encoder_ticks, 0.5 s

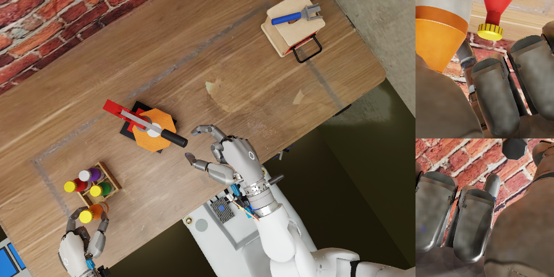R joints -67 5 -47 -145 -72 -61 8, 492 -2 347, 66 61 -44, -66 75 5, 40, tips -69 -136 233, -65 -186 234, -33 -144 134, -12 -146 130, 7 -153 122. L joints 82 21 -23 -130 35 16 -26, 495 345 167, 43 -48 -76, 76 65 2, 39, tips -58 139 219, -58 191 221, -24 149 122, -4 151 119, 16 156 110. Camera 450 -7 979, 6 -5 -100, -55 -83 1
1282,2101,1517,401,1232,1356,2137,40,-69,-136,233,-65,-186,234,-33,-144,134,-12,-146,130,7,-153,122,2983,2289,1784,567,2441,2229,1757,39,-58,139,219,-58,191,221,-24,149,122,-4,151,119,16,156,110

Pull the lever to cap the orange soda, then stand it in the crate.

1282,2101,1517,401,1232,1356,2137,43,-68,-137,233,-65,-185,234,-33,-144,134,-12,-146,130,7,-153,122,2941,2302,1781,669,2438,2204,1786,27,-58,139,219,-58,191,221,-24,149,122,-4,151,119,16,156,110
